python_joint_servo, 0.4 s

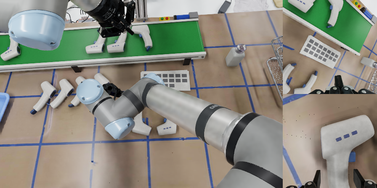R joints 132 -56 93 -128 -91 61, 404 157 36, 0 1 -100, -34 -94 0, 57. L joints -100 -99 -83 -71 69 -43, 580 33 387, 20 -41 -89, 45 -77 45, 1. Camera 178 -13 815, 40 4 -91, -3 -100 -5
right.servo_j([2.296, -0.976, 1.625, -2.233, -1.592, 1.068])
right.gripper.move(0.057)
left.servo_j([-1.751, -1.734, -1.441, -1.244, 1.196, -0.758])
left.gripper.move(0.001)

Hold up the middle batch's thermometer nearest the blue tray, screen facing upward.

right.servo_j([2.294, -0.950, 1.637, -2.268, -1.592, 1.067])
right.gripper.move(0.056)
left.gripper.move(0.000)
